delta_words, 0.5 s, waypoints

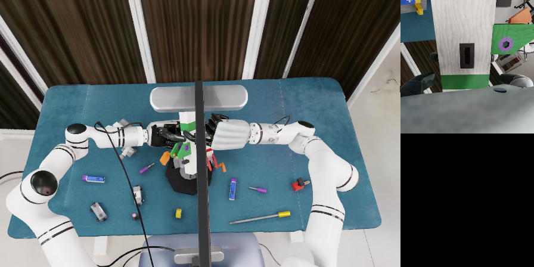R -13 774 454, -80 46 37, -59 -55 -59, 87, tips -14 78 139, -24 150 150, -24 69 86, -40 74 74, -55 78 62. L -30 804 447, 80 -46 -39, 60 54 59, 65, tips -11 83 133, 2 140 152, 10 72 83, 28 75 80, 45 79 71. Camera 1238, -1 87 49, 100 1 0

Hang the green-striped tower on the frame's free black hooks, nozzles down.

R right 50 up 5 near 10 cw 4 tipright 1 open 6t500500500i500500500 L left 40 down 11 near 29 tipaway 8 ccw 10 tipright 1 close 47i500500500
